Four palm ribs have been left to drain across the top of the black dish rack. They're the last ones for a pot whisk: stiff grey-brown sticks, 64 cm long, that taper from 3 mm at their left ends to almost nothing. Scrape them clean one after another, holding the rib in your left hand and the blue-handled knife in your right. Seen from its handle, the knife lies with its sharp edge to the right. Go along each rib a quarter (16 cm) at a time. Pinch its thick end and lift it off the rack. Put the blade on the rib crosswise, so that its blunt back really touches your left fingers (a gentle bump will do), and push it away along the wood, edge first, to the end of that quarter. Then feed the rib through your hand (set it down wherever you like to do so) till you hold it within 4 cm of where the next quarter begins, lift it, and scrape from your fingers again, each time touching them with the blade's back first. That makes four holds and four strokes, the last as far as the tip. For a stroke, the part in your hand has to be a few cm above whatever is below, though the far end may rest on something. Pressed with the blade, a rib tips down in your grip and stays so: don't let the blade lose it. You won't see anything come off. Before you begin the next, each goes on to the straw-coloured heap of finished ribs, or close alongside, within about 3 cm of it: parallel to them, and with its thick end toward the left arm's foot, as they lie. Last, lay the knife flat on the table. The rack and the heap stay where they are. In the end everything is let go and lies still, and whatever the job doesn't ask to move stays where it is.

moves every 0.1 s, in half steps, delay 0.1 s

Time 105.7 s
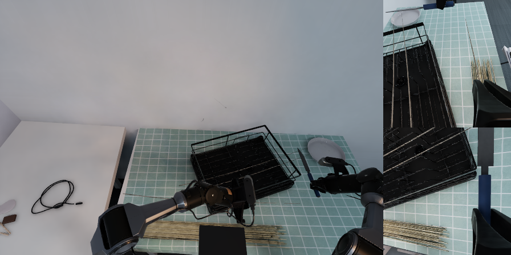C551 R623689330479592532597523498015 L557683308578563508498515401003

L502574418516502523500
L504586448502496530500
L510608477493492537500
L511626489489492543500
L508628497489492541500
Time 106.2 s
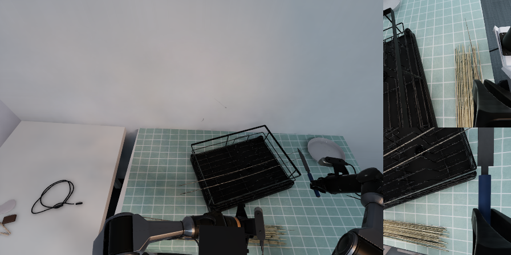C551 R623689330479592532597523498015 L559697293566574512495521402003

L502620500491494539500
L492598503494498530500
L486580505496500524500
L481570509497502520500
L475568514497502520500
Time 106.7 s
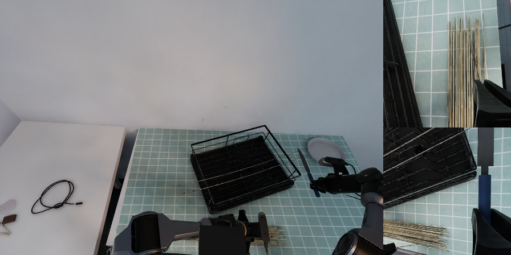C551 R623689330479592533597523498015 L560715292551585509494514401004

L469572512497500520500
L465574512497500520500
L470560508497500518500
L476546506497500514500
L480532503499500510500
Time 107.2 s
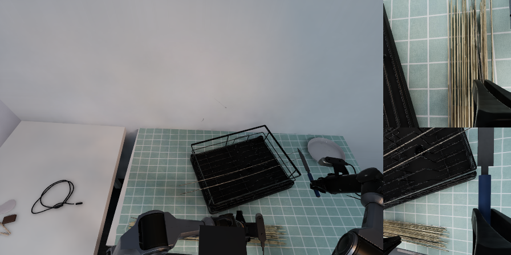C551 R623689330479592533597523498015 L557723293545589507493512401004

L482526503499500510500
L482526503499500510500
L482526503499500510500
L484522503499500508500
L488516501500500506500
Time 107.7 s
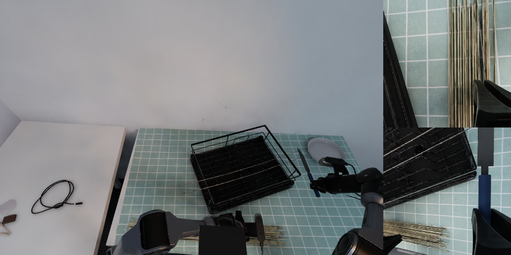C551 R623689330479592533597523498015 L556725294544590507493511401004

L492510501
L496506500
hold
hold
hold
